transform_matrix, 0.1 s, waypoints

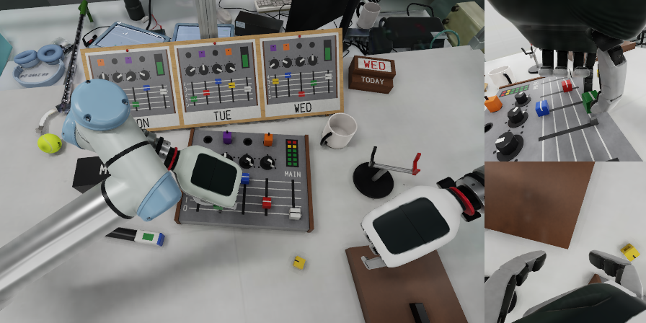R 208 -320 149, 0 0 -100, -26 97 0, 50, tips 29 98 208, 31 162 208, 11 102 144, -14 105 142, -31 108 141. L 386 35 100, 0 0 -100, -18 -98 0, 23, tips -29 101 210, -31 138 211, -14 98 148, 10 103 143, 26 109 141. Camera 157 -4 779, 46 -5 -89, -12 -99 0
right matrix: -0.966 -0.258 0.001 0.208 -0.258 0.966 -0.001 -0.320 -0.001 -0.001 -1.000 0.149; gripper: 0.050; thumb: 0.029 0.098 0.208; index: 0.031 0.162 0.208; middle: 0.011 0.102 0.144; ring: -0.014 0.105 0.142; little: -0.031 0.108 0.141
left matrix: 0.983 -0.185 0.002 0.386 -0.185 -0.983 -0.001 0.035 0.002 0.000 -1.000 0.100; gripper: 0.023; thumb: -0.029 0.101 0.210; index: -0.031 0.138 0.211; middle: -0.014 0.098 0.148; ring: 0.010 0.103 0.143; little: 0.026 0.109 0.141

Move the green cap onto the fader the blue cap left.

right matrix: -0.967 -0.255 -0.001 0.208 -0.255 0.967 -0.005 -0.320 0.002 -0.005 -1.000 0.150; gripper: 0.053; thumb: 0.029 0.100 0.208; index: 0.030 0.161 0.208
left matrix: 0.983 -0.184 0.001 0.413 -0.184 -0.983 0.007 0.043 0.000 -0.007 -1.000 0.099; gripper: 0.007; index: -0.031 0.139 0.211
